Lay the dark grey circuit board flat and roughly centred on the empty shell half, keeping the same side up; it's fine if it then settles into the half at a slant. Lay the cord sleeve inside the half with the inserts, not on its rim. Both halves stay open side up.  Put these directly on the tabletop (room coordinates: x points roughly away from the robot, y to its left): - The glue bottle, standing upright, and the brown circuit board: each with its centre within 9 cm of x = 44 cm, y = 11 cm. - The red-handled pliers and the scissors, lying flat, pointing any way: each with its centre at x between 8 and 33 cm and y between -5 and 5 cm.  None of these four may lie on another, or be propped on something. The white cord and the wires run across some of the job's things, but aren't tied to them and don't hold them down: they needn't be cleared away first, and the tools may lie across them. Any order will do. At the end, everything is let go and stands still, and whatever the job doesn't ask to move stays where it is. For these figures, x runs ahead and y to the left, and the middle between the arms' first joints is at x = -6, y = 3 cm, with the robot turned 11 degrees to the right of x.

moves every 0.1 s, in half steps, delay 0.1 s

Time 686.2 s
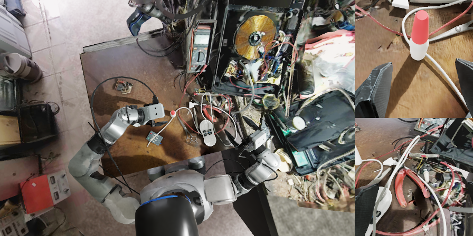C585 R557653259442527577581504559083e559660193 L491660267570571511518498402055e432621226

L512514505
L514516505
L514514505
L512514503
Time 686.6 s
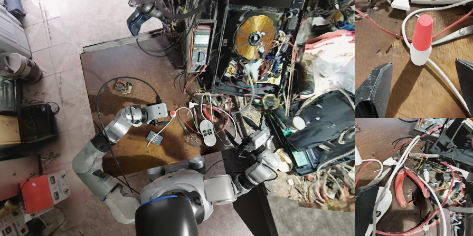C585 R557653259442527577581504559083e559660193 L493662268570571511518498402055e433623228

L510512503
L510512503
L510510503
L506508503
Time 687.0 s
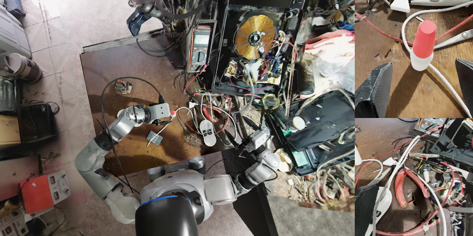C585 R557653259442527577581504559083e559660193 L496664268570571511518498402055e435624229

L504508502
L506508503
L508508501
L508508501
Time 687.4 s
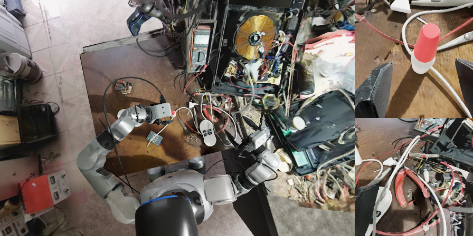C585 R557653259442527577581504559083e559660193 L496665269569571511518498402055e435624229

L508510503
L508510501
L508510503
L508510503
